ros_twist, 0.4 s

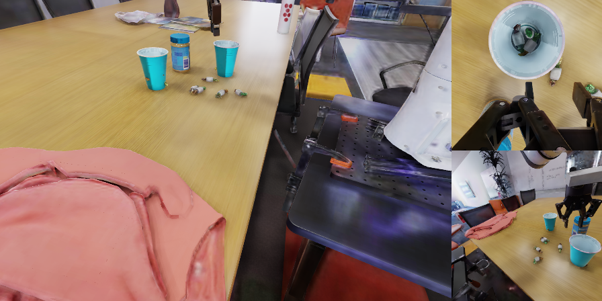R 621 -274 167, -7 -5 -100, -59 81 0, 48. Camera 189 584 378, 31 -74 -60, -90 -43 5

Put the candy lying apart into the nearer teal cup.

twist: {linear: {x: 0.030, y: 0.087, z: -0.079}, angular: {x: -0.02, y: 0.02, z: -0.06}}
gripper: {position: 0.047}
